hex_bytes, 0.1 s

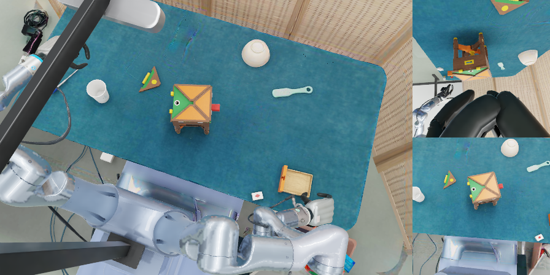R 366 1133 150, 1 62 78, 100 3 -4, 34, tips -22 89 120, -41 115 146, -39 76 93, -50 75 74, -64 75 60. L -381 943 553, 76 64 -11, 22 -10 97, 14, tips 9 96 116, 33 107 145, 30 72 85, 43 78 70, 57 75 56. Camera 1224, 0 95 30, 100 0 0

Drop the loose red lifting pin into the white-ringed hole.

7BF8487F27B27FF82FA26800800800800800800800800800800800800800800800800800800800800800DB6800800800800800800800800800800800800800800800
